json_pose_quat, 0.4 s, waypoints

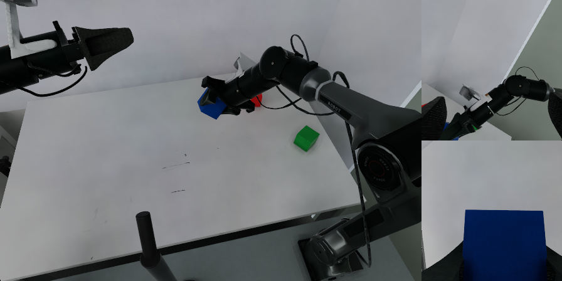R 349 -104 211, 38 54 -75, -14 -77 -62, 47. L 289 56 458, 31 -95 -3, -84 -29 46, 94. Camera -107 -14 700, 58 -11 -81, -19 -98 -1
{"right": {"position": [0.349, -0.104, 0.211], "rotation": [0.311, -0.927, 0.128, -0.163], "gripper": 0.047}, "left": {"position": [0.289, 0.056, 0.458], "rotation": [0.531, 0.665, -0.271, 0.450], "gripper": 0.094}}

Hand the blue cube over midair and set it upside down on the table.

{"right": {"position": [0.366, -0.114, 0.152], "rotation": [0.199, -0.949, 0.079, -0.233], "gripper": 0.002}, "left": {"position": [0.294, 0.056, 0.453], "rotation": [0.535, 0.667, -0.268, 0.444]}}
